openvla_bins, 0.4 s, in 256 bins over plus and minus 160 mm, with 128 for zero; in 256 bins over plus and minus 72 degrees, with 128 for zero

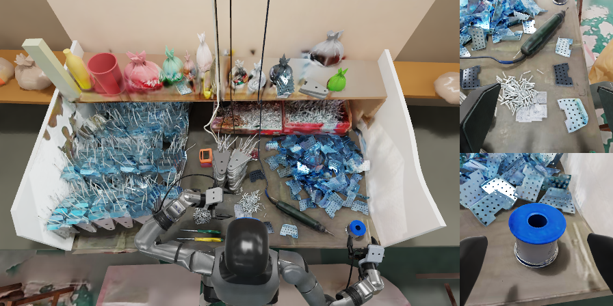R 501 326 1054, 8 -71 70, 100 7 -4, 81. L 0 185 996, 88 19 43, 3 89 -45, 81. Camera 1157, 0 -47 -88

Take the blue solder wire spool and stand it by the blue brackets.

128 128 127 128 128 128 255 128 128 129 128 128 128 255
